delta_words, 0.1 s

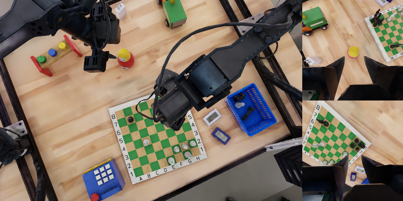R 84 572 65, -9 99 -6, 52 10 85, 31. L -117 571 226, 42 91 -3, -7 0 -100, 50. Camera 704, 0 99 11, 100 0 0

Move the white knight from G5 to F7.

R down 3 near 28 cw 9 tipright 3 open 1 L right 0 close 1
